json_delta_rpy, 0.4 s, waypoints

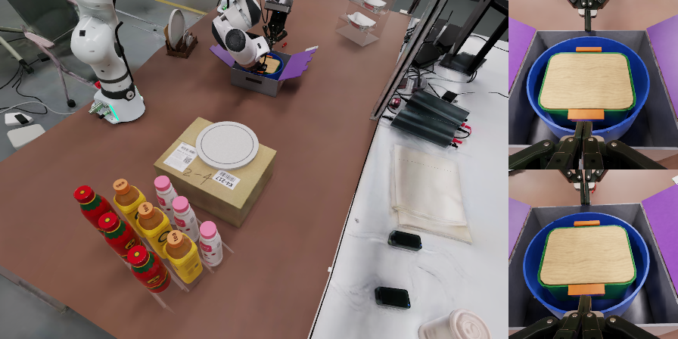R 409 -111 113, -6 71 -70, 100 9 0, 0. L 387 97 114, 7 -71 -71, -100 -9 0, 0. Camera 846 -1122 841, -22 55 -80, 90 44 6

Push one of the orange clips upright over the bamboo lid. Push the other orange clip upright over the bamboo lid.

{"right": {"position": {"x": -2.9, "y": 12.9, "z": -17.7}, "rotation": {"roll": -0.3, "pitch": 0.0, "yaw": 0.4}}, "left": {"position": {"x": 3.8, "y": -15.1, "z": -18.3}, "rotation": {"roll": -0.1, "pitch": 0.3, "yaw": 0.4}}}
